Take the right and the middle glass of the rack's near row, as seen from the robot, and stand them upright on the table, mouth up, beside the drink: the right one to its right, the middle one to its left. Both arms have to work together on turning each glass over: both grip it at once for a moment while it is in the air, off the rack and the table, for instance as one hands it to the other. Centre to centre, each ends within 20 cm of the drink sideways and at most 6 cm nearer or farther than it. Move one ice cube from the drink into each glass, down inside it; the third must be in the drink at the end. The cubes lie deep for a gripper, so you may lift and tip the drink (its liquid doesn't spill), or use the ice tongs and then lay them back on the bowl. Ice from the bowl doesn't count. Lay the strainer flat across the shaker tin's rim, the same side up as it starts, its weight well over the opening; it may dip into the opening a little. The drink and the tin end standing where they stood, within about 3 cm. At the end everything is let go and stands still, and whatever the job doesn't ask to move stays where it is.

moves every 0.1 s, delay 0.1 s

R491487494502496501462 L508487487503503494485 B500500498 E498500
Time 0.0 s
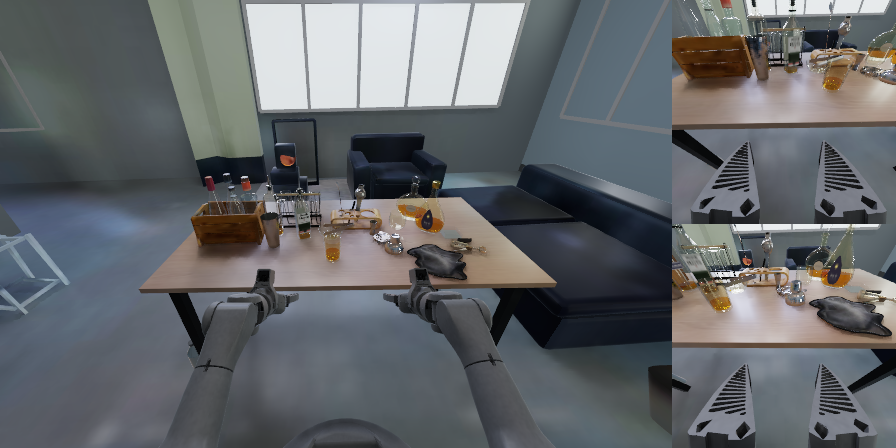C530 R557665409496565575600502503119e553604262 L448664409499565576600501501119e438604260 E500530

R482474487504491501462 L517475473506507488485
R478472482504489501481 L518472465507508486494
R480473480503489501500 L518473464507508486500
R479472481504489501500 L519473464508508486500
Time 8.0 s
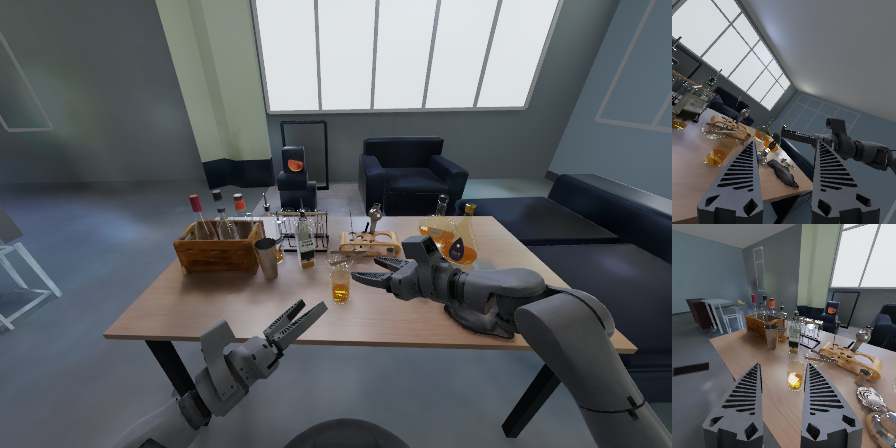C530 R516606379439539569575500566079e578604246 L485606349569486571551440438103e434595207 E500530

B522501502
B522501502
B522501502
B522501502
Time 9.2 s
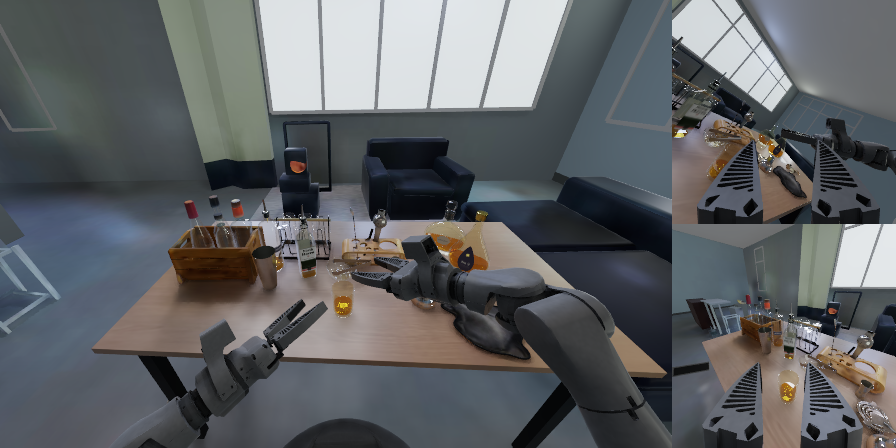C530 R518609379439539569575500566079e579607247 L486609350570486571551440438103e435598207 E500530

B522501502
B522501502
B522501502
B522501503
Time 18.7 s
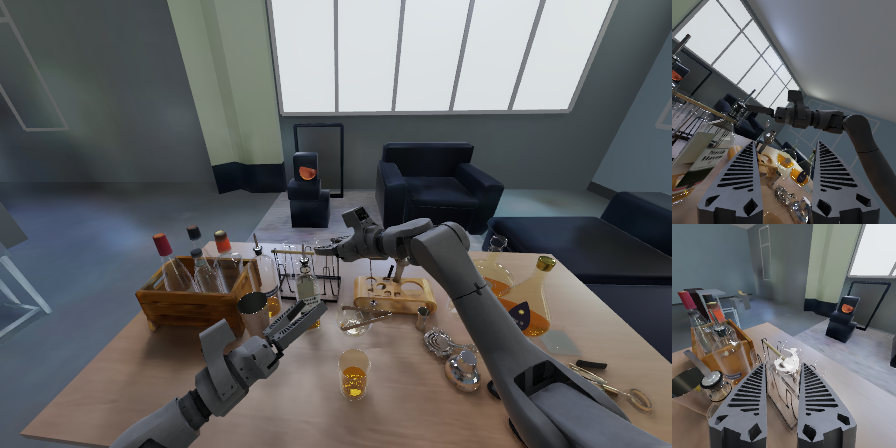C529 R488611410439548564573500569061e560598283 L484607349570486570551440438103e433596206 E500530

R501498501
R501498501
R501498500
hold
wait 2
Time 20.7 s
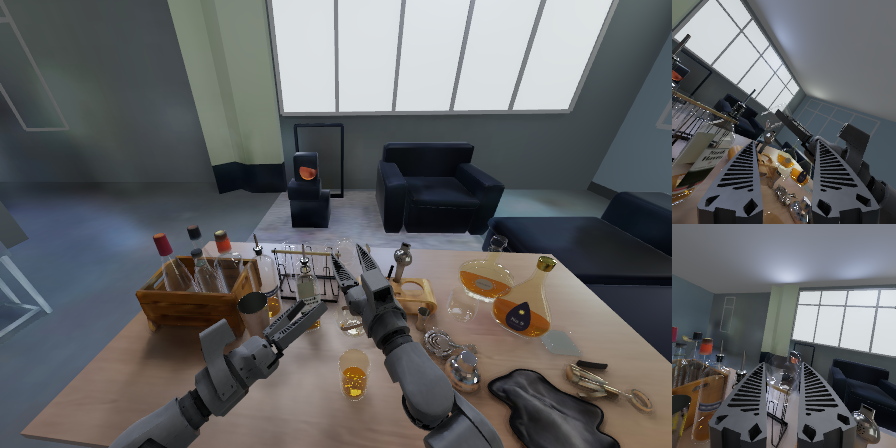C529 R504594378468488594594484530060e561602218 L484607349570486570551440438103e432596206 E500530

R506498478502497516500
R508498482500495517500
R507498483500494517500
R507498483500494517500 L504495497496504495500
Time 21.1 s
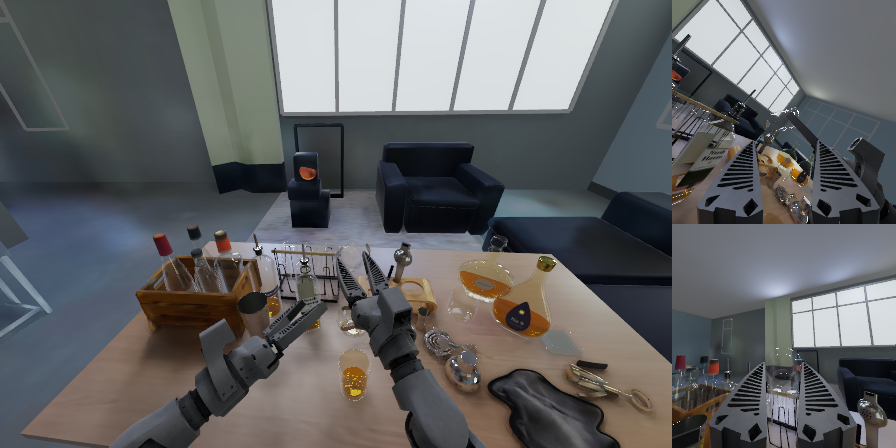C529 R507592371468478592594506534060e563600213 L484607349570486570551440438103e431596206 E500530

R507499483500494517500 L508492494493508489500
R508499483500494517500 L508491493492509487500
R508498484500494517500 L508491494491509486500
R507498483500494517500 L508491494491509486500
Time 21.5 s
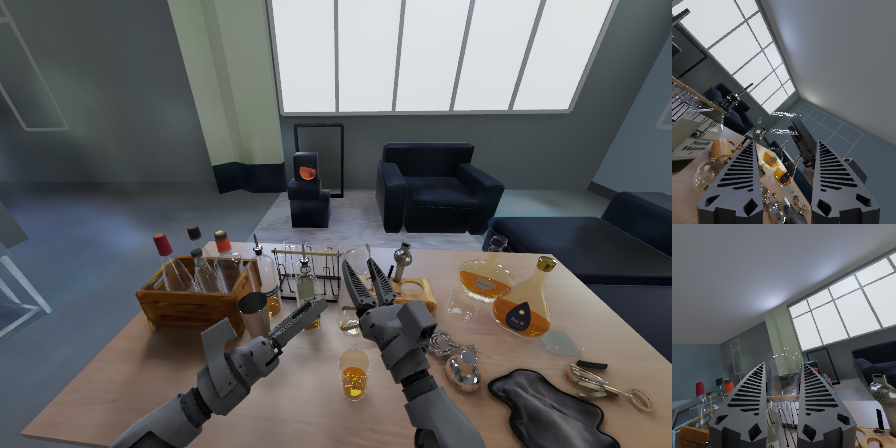C529 R511591365467471590586530542060e565599211 L487604346574481565534427440103e429596209 E500530

R505499482500494518500 L508491493491510487500
R505499482500494518500 L508490493491510487500e489502513
R506499483500494517500 L508490493492509486500
R506499483500494517500 L510492493492509487500
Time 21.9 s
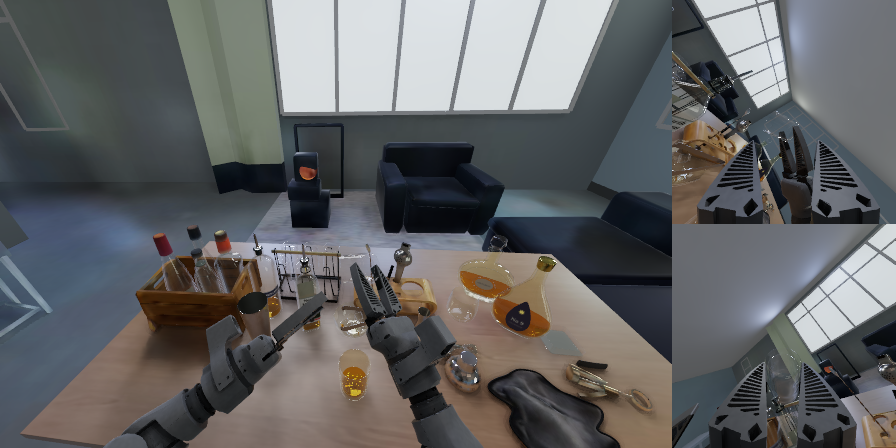C529 R514590359468462587571551548060e566598209 L491600344577473558511416447103e426598214 E500530

R506499483500494517500 L510490493491510486500
R505498483500493517500 L513489496493508489500
R505498483500493517500 L516490500495506491500
R505499482500494517500 L521488506497504494500
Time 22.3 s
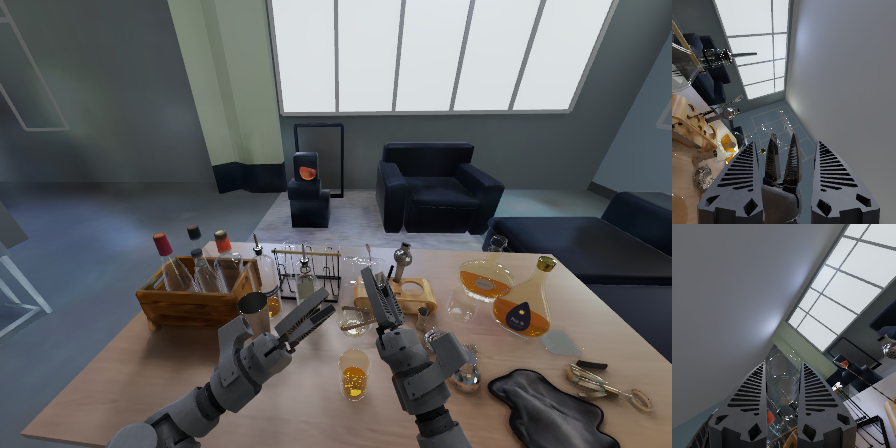C529 R518589353471455584551568554060e567597208 L495596342578466552490411456103e426600219 E500530

R504500482499494517500 L525488511498502498500
R503501484499494516500 L525486512
R502499486500494513500 L521486510
R500500489500495511500 L517488508e505503508
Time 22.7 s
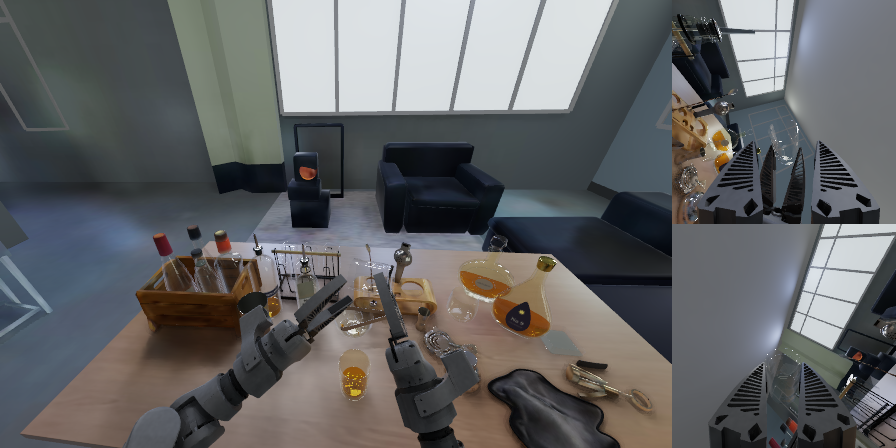C529 R522589347477449583529577556060e567596206 L504593346578465552486410460103e431602222 E500530

R498501493499497506500 L510492504e500501505
R496502496 L507495504
R497501498 L509494505
R497501498 L509493505
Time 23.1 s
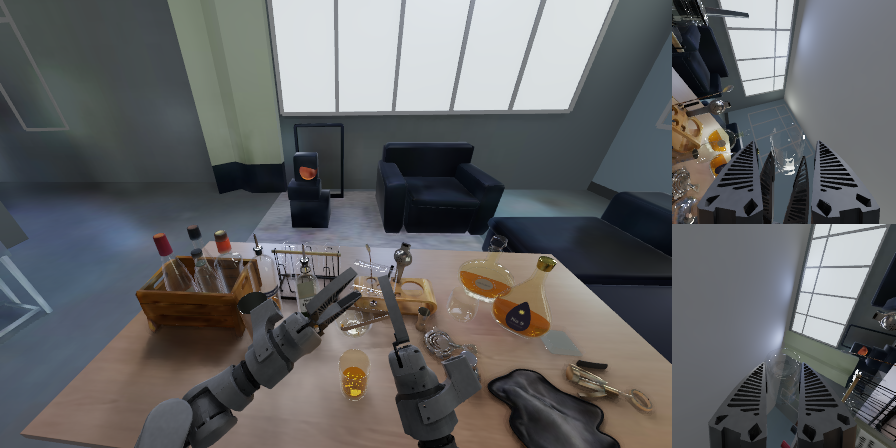C529 R522588345478447582521579557060e567596205 L509591348578465551486410460103e433603224 E500530

R497501498 L506494504
R497501498 L505495503
R498501499 L505496503
L505496503
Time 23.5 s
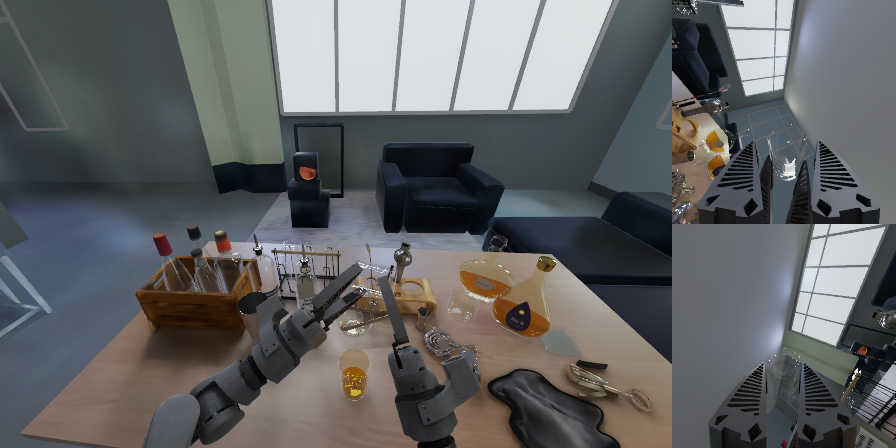C529 R522589345478448582521580557060e567596205 L512589349578465551486410460103e434604226 E500530

L504496503
L504496502
L504497502
L502498501501500500495
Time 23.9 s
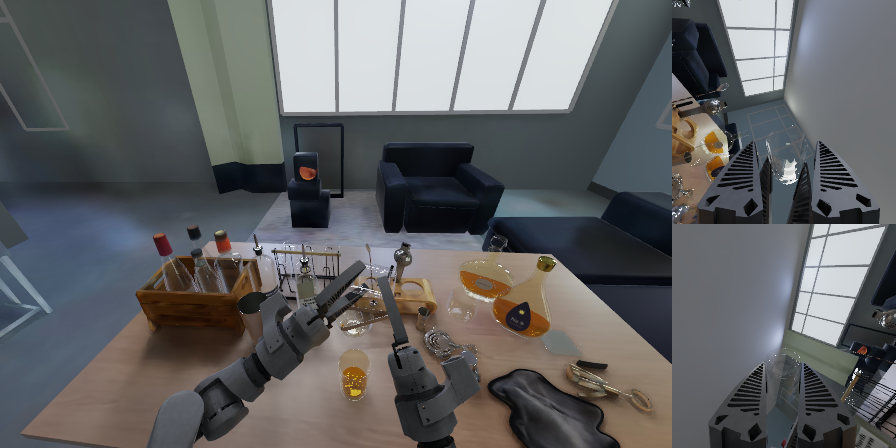C529 R522589345478448582521580557060e567595205 L513588350578464551485410460103e435604226 E500530

L501499501501500500495
L501500500500500500490
L501500500500500501490
L501500500500500501490
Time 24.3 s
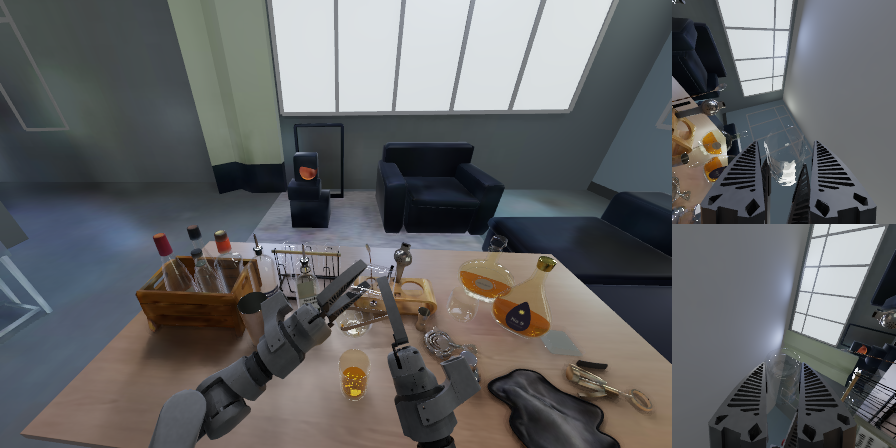C529 R522589345478448582521580557060e567595205 L514588351578464551485410459091e436604227 E500530

L500500499501500500490
L500501499500500500490
L500501500500500500490
L500500500500500500490
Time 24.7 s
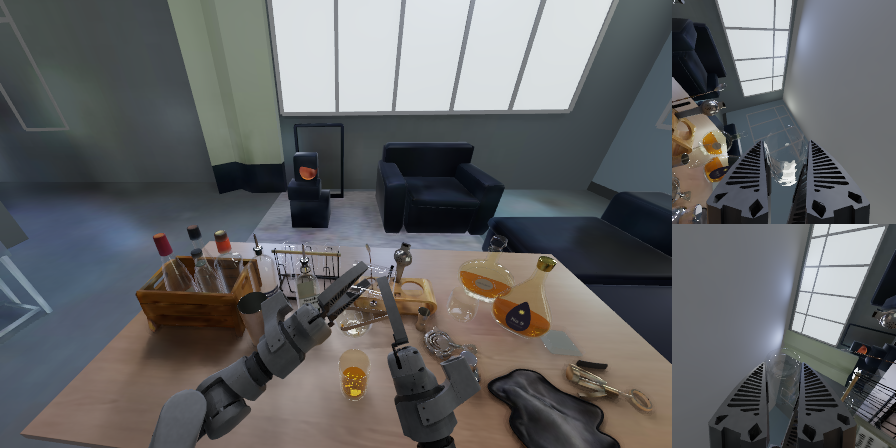C529 R522589345478448582521580556060e567595205 L514588351578464551485410459075e436604227 E500530

L500500500500500500490
L500500500500500500495
L500500500500500500495
L500500500500500500495
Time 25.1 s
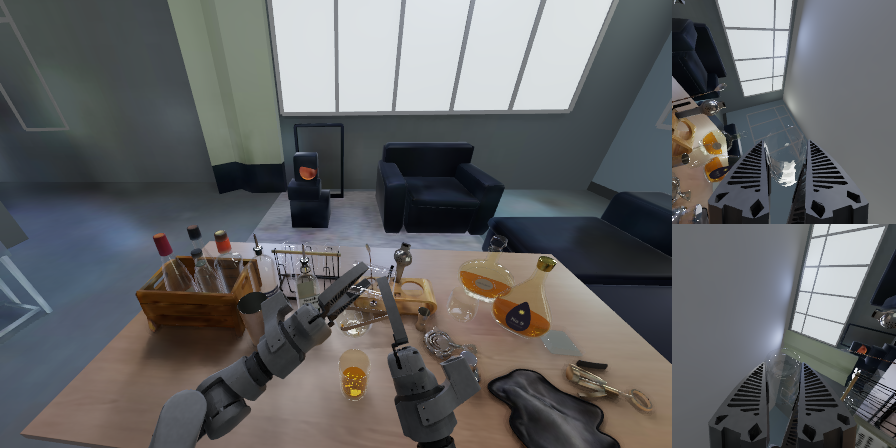C529 R522589345478448582521580556060e567595205 L514588351578464551485410459072e436604227 E500530

L500500500500500500505
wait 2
R500499500500500500540
R500499500500500500540
R500501500500500500524
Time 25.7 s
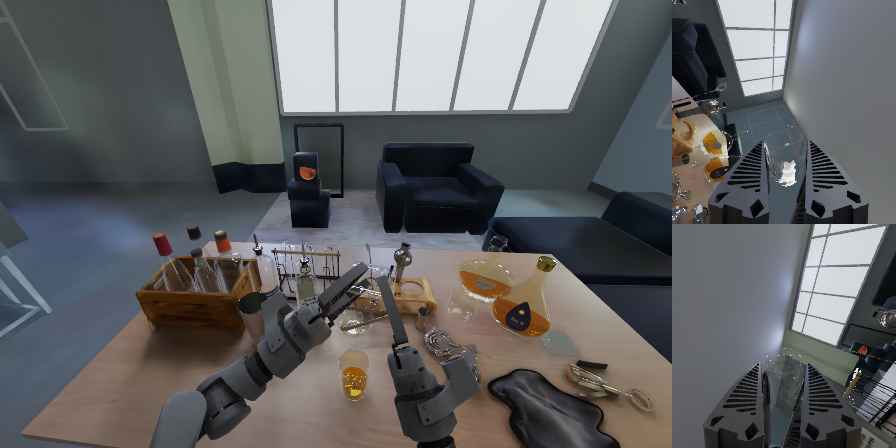C529 R522588345477447582521580557086e567595205 L514588351578464551485410459072e436604227 E500530

hold
hold
hold
L500499499500500500505
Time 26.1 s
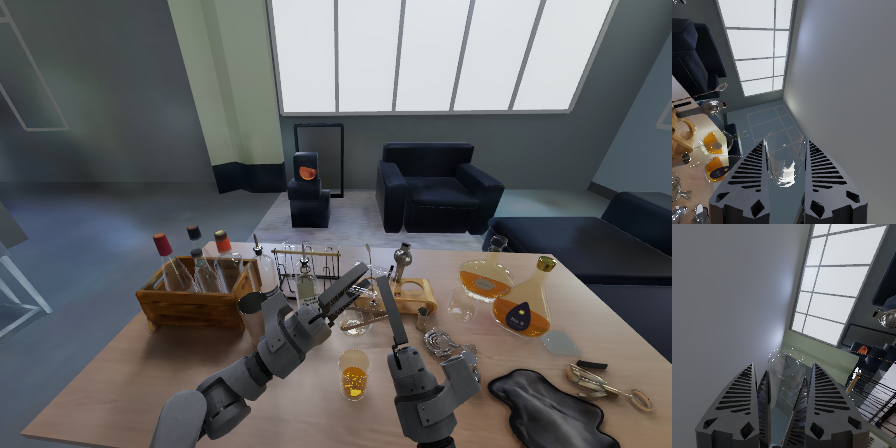C529 R521589344477447582521580557099e567595205 L514588351578464551485410459070e436604227 E500530

hold
hold
R506499499 L486504497501500503500
R511499498 L472508494502500506500
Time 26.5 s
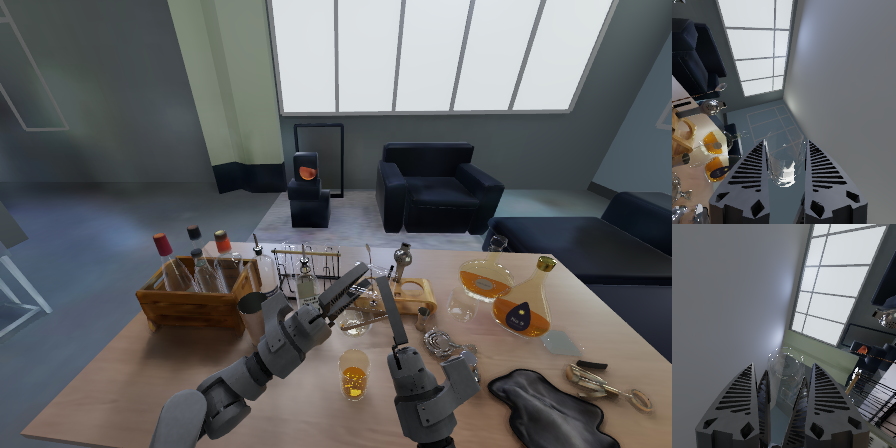C529 R522589344477448582521580557099e568595205 L513589351578465551486410459070e435604226 E500530

R510499497 L477506493502501505500
R504499504498498496500 L484512487502502507500
R501497512497496494500 L483521483503503511500
R500497508499497495500 L489517488502502508500
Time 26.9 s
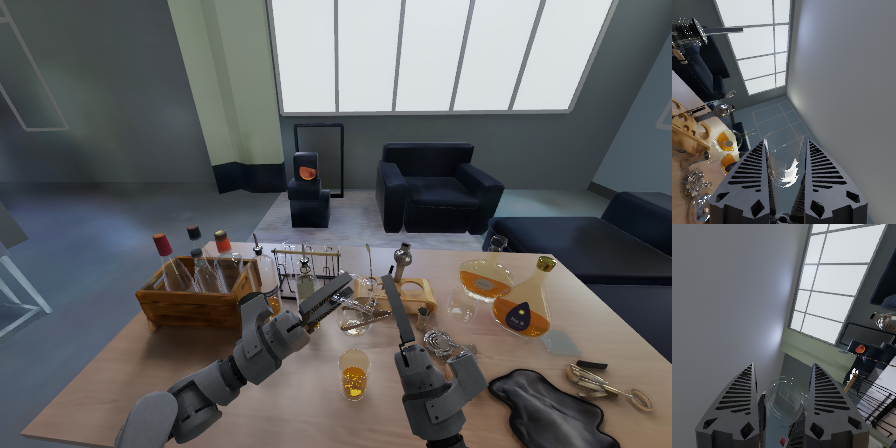C529 R524589346475450583522580555099e571595204 L504593347582471549494410457070e427602225 E500530

R495497513498496494500 L497518488502502508500
R491495523496494491500 L501525482503503511500
R490492523496494491500 L502526481503503511500
R488492524496493490500 L503527481503503512500
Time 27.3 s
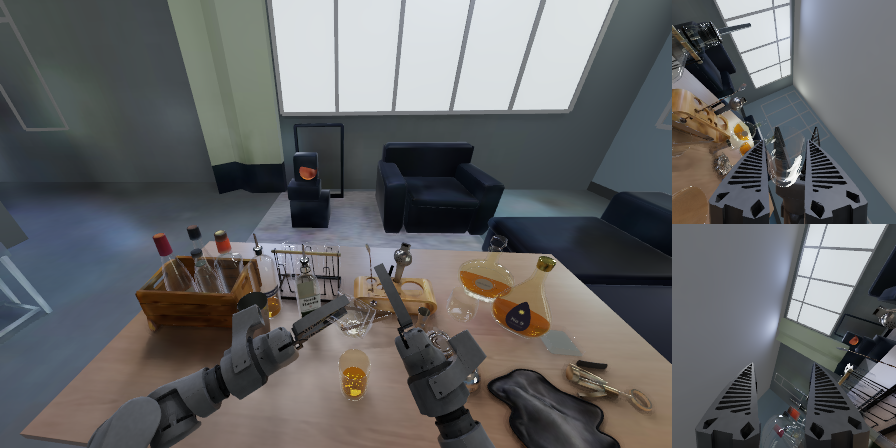C529 R521588353465458583526581552099e579595208 L502602341587481546505411454070e420598222 E500530

R486493527496493489500 L505529479503504513500
R487492524497494490500 L505525481503504511500
R487491526496493490500 L509521486504502512500
R486491530495492489500 L513520490505501514500
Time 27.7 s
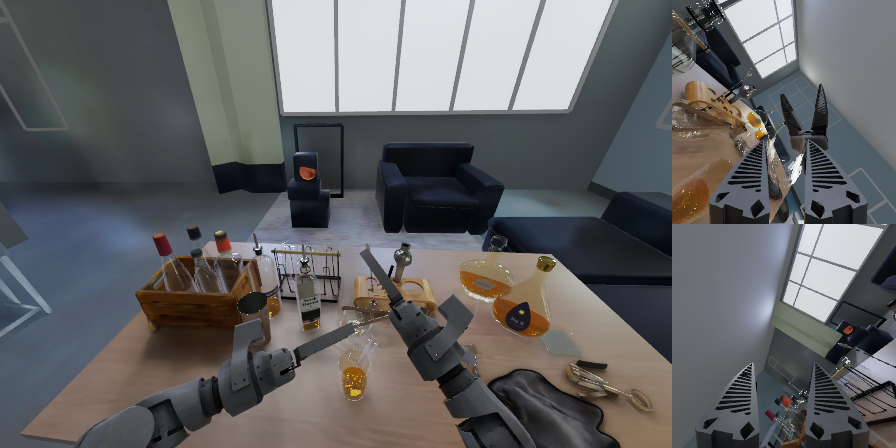C529 R516587363452470582532581549099e588595216 L504614334591495541518415451070e415595220 E500530

R488491523497493491500 L511514493504501510500
R488491524497493490500 L514511497505500510500
R486493530495492488500 L519511500506499513500
R489490525497494491500 L516506501505499510500
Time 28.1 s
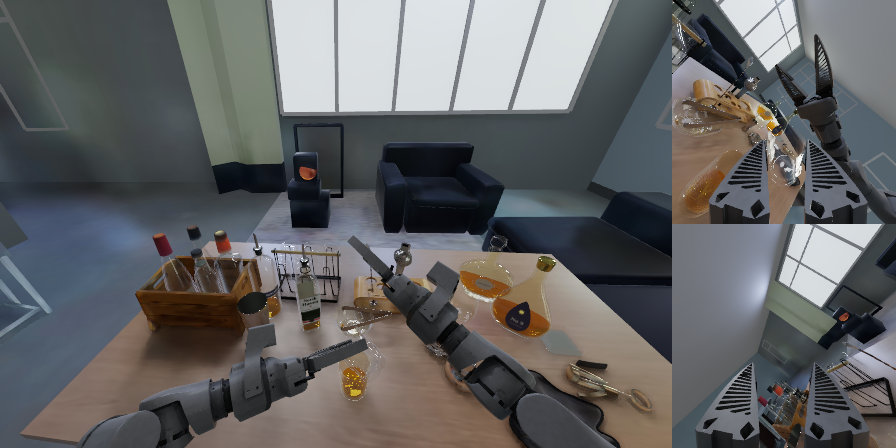C529 R511586374440484579539580546099e597595228 L510620332591509541532423446070e415594218 E500530

R489489525497494491500 L516505502506499510500
R487491530495493489500 L519509502507499513500
R490489526498494490500 L516505501506499510500
R491488527498494490500 L516505502506499510500
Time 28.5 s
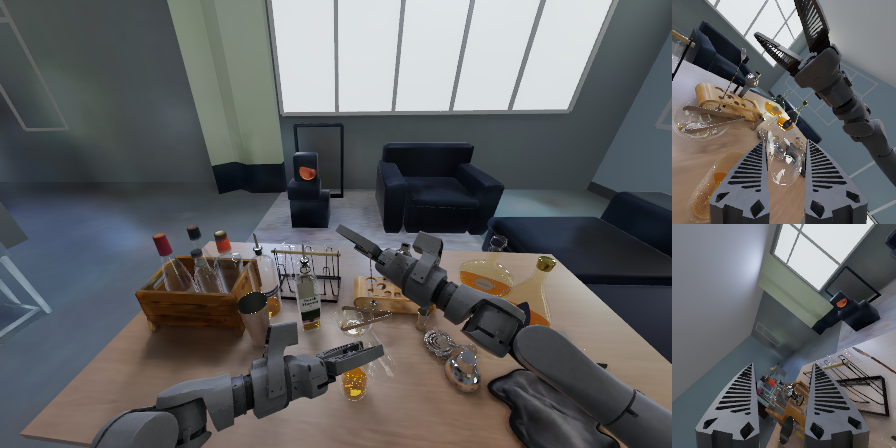C529 R505585384432498573545577544099e602594246 L517624333588521543545433441070e416595217 E500530

R488491531495492489500 L519508503507499513500
R490489527497494491500 L516504502506500510500
R490489528498494489500 L517505503506499511500
R485494531496492487500 L522510503507499515500
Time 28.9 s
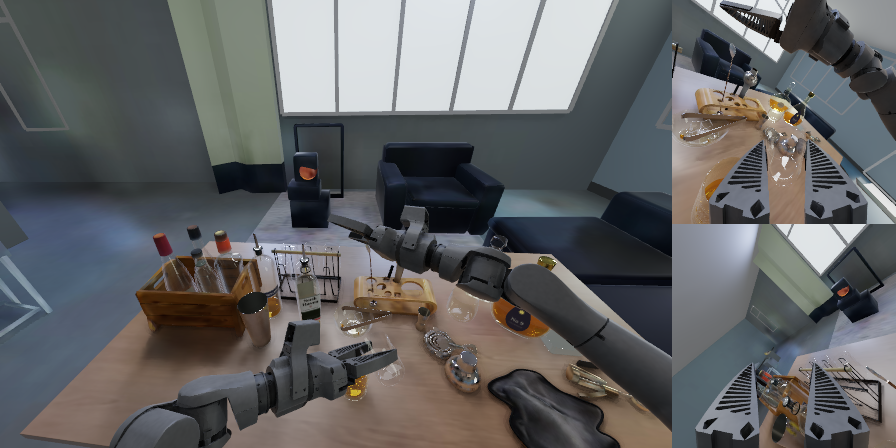C529 R500584394426513566552574543099e602591266 L523628334583532546556446437070e417596218 E500530

R493488524499495492500 L515504501505500510500
R493492518501495491495 L513504504506499510500
R486509514500493486495 L520510504507499515500
R485511516502492483490 L525509503508499516500
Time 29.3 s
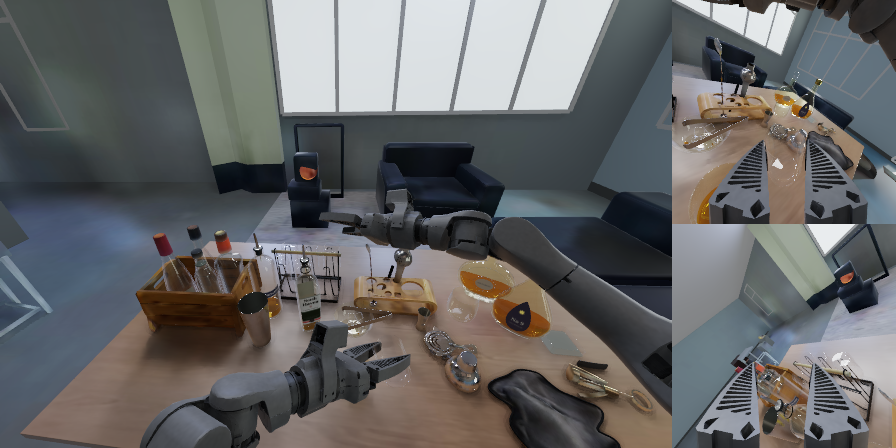C529 R494586401423528557559567546096e599585284 L531632334575543550565462434070e420598222 E500530

R486511514502492483490 L523509507509498517500
R486513512502493483490 L523509507509498517500
R485513512503493484492 L523508508509499516500
R484514510503492484495 L518514508507499513500
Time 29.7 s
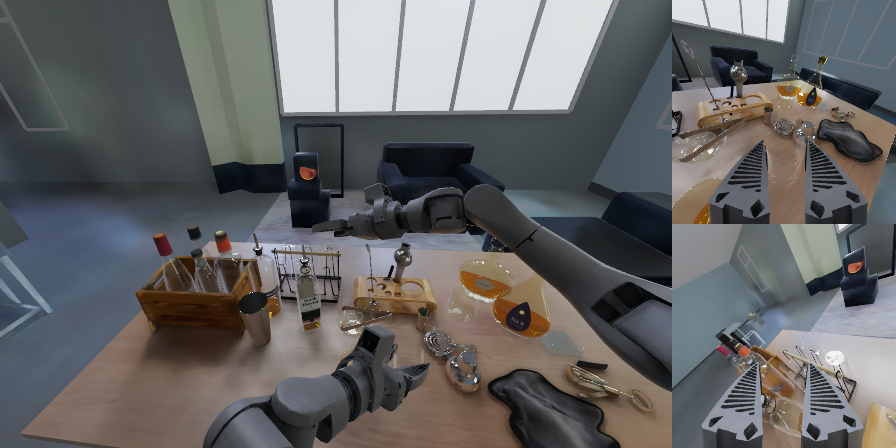C529 R488596405426546549568550554080e592577299 L541638335563554556573487432070e427603231 E500530

R483514510502492484500 L514518508506499511500
R482513510502492484500 L508526505504499507500
R482513510502492484500 L503530503502499503500
R482513510502492484500 L500529502
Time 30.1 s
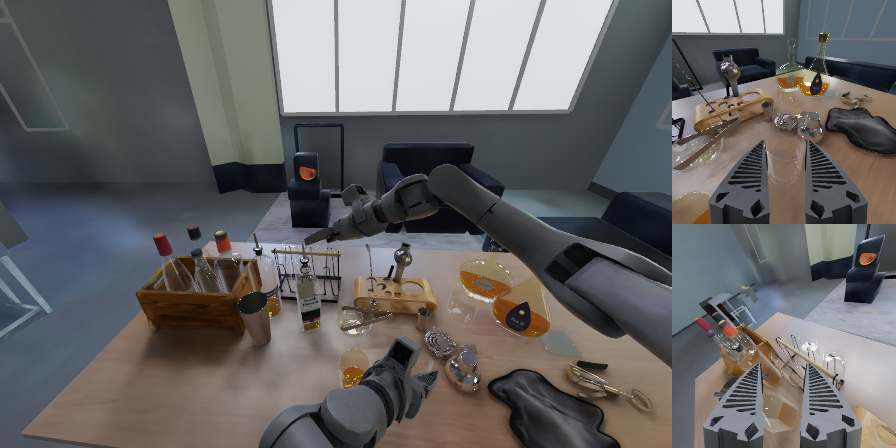C529 R482606408435563542571532563077e582569310 L546647337554558561574500433069e433605238 E500530

R482513510502492484500 L501528499
R482510509502492485500 L500521500
R484507508502494488500e472470518 L499513501
R487504508502495490500e478473514 L500508501
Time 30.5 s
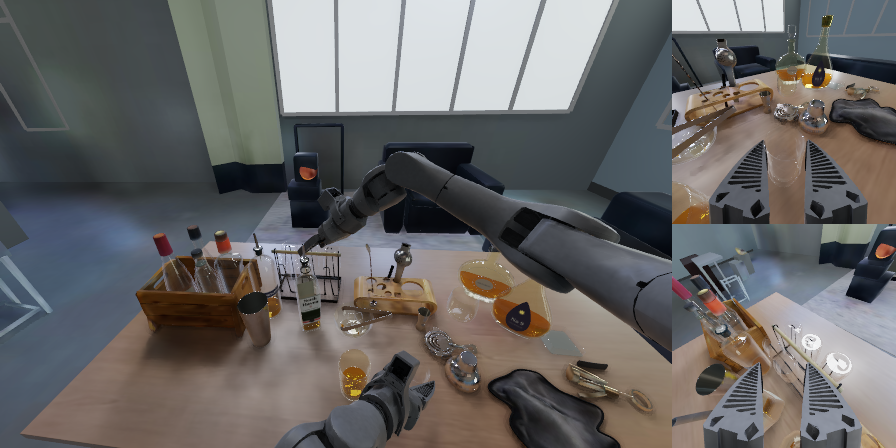C529 R476615410447576536569515571077e569560319 L547657337554558561574501433069e432605237 E500530

R492496509502498495500 L500505500
R492495508502498497500 L499505499500500500523
R494503505501497495500 L498505499499500500523
R493502504501498495500 L499501500500500500514
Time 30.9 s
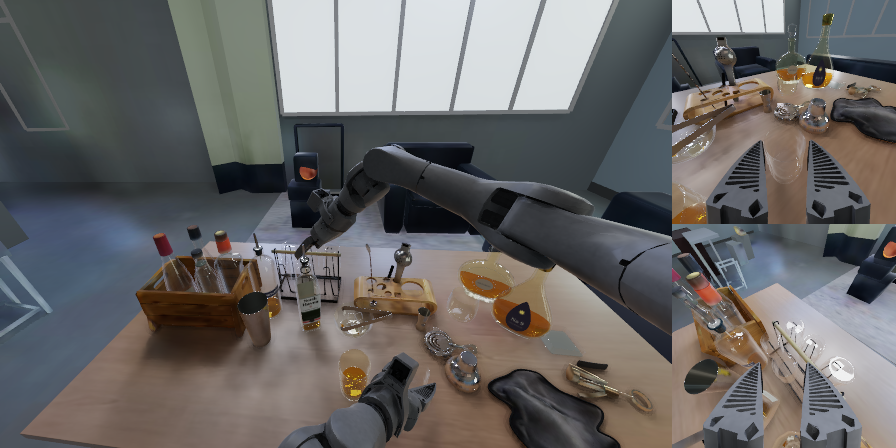C529 R473618412452581535567507574077e563553322 L546658337554558561574501433084e432605237 E500530

R493499504501498497500
R495502503501498497500 L501500498
R496500504501499497500 L501500498
R495500503501499498500e493488503
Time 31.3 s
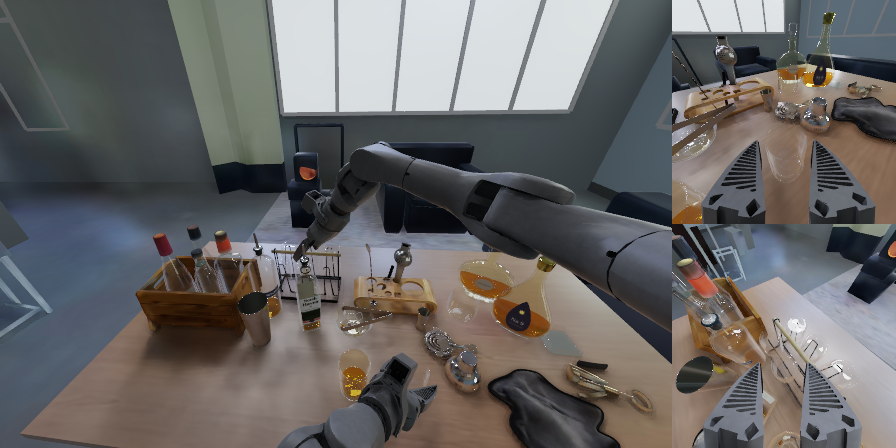C529 R472620413456583534565503576077e557550323 L546659337554558561574501433091e431605237 E500530

R495501503501498498500e494488503
R496496507502499498500
R496495504
R498497502
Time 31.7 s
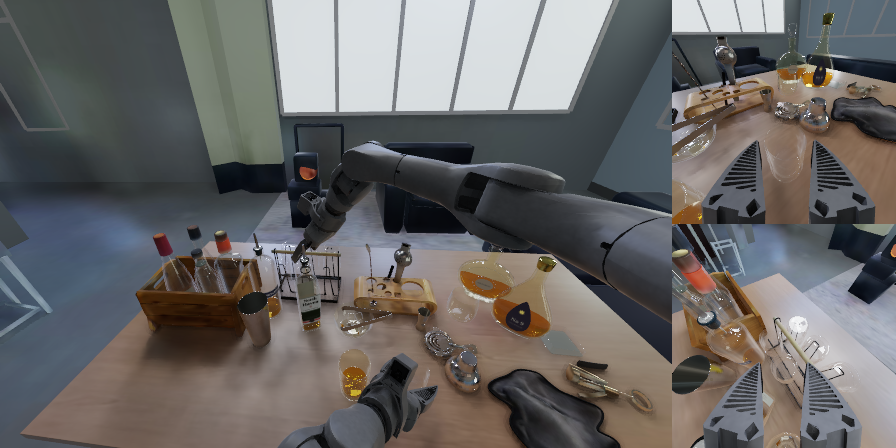C529 R470621413458584534564501577077e555547324 L546659337554558561574501433091e431605236 E500530

R500498502
R500498501
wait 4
R500509500500501500495 L493489492
R499519499499502499495 L485479484
R498516497 L487487489
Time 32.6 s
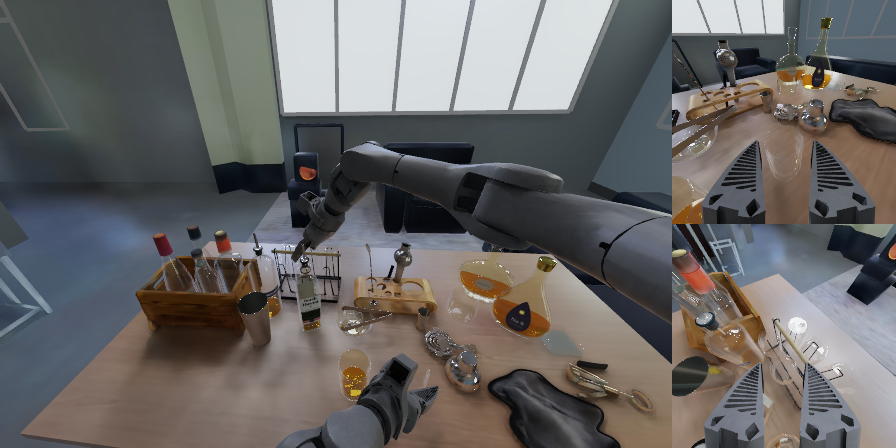C529 R470622414459584535565500576073e554547324 L545655335555557561574501433091e430604235 E500530

R498516497 L486488490
R499519498 L482480487499500500500
R498522497 L482473490500499495513
R497521497500501500500 L486471493500498491513
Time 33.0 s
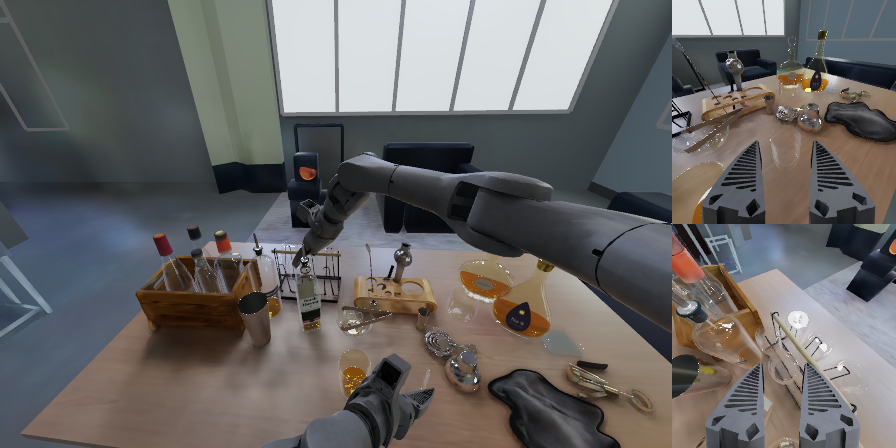C529 R470628414460585535565500576072e552550323 L539647331555556562574500433094e425602229 E500530

R497518499 L490468500499498487507
R497516499 L493466505499498485500
R497511499 L496477504500499490500
R497510500 L497477504500498489500
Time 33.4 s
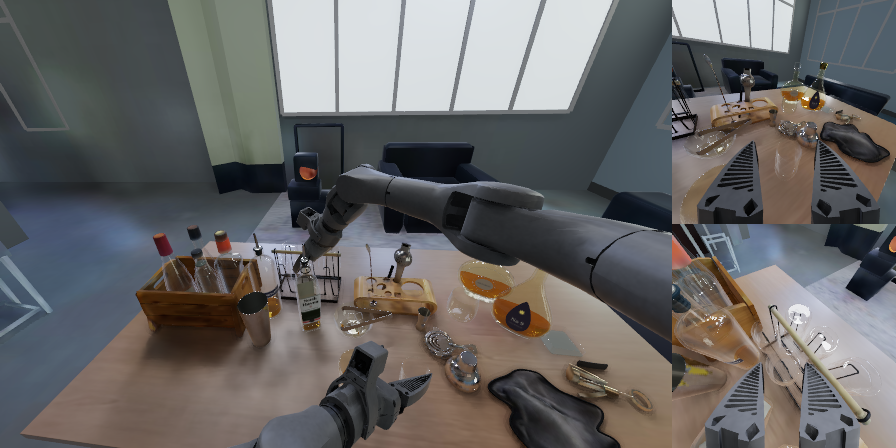C529 R470634414461585536566499575072e551553322 L535635331562546563575487436103e419598221 E500530

R496511501 L494469509500497485500
R497508500 L496476506500498489500
R497505498499500501495 L496476506500499489500
R498503498499500501495 L495468509500498485500
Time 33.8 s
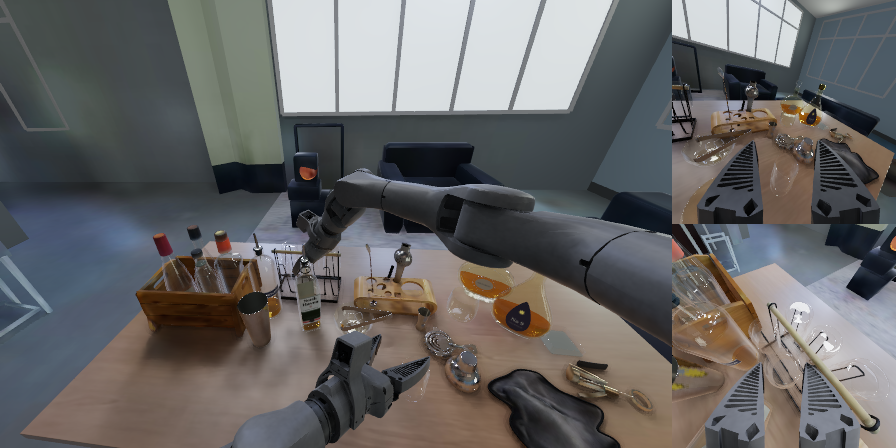C529 R469636415460585535566499575071e549553321 L534625334567536565574474438103e418595216 E500530

R499503498499499500490 L495476507501498489500
R499503498500499500490 L495478506500498489500
R498500500500500500490 L494470509500497486500
R499501499500500501495 L495477507500498490500
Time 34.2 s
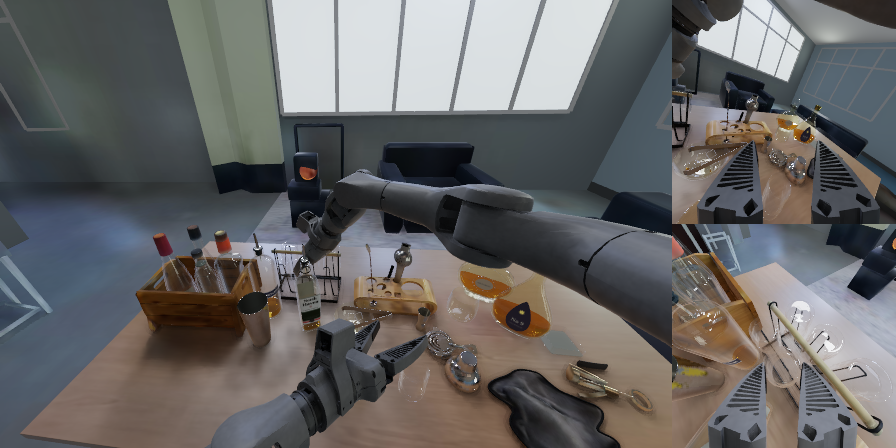C529 R469637415460585535566500575063e548553321 L532614337571522567570462439103e419594211 E500530

R498500498500500501495 L495477507500498489500
R500500499500500500495 L493470510500497485500
R500500500499500500505 L494478508500498489500
L497492504500499496500
